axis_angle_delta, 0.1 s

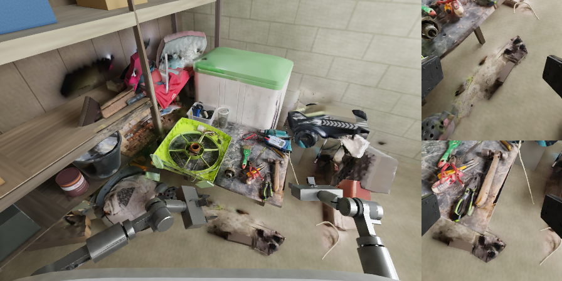R 616 -426 234, 73 1 -68, 1 -100 -1, 94. L 537 -1 174, 38 -62 -68, -92 -35 -19, 94. Base. Camera 58 2 1023, 74 0 -67, 0 -100 1

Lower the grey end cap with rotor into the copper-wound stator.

right position: 0.0 0.0 0.0; rotation: -0.25 0.93 -0.28 0.1
left position: 0.0 0.0 0.0; rotation: -0.99 0.06 0.13 0.1
base: 1.0 -0.1 0.3
